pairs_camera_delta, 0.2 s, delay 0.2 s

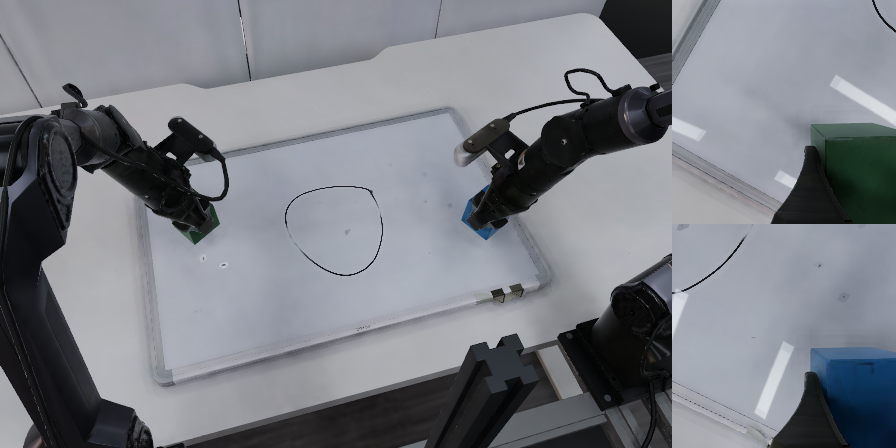R 226 -21 857, -22 37 90, 74 -54 40, 49. L -210 -15 852, 25 36 90, 74 53 -42, 49. Camera 774, 0 -58 -81

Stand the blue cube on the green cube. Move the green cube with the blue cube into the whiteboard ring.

R: position x=-1 y=-3 z=-1 rotation rx=+0.4 ry=-0.2 rz=-0.2 grip=-15 | L: position x=-1 y=-2 z=-5 rotation rx=-0.1 ry=+0.0 rz=+0.3 grip=-14
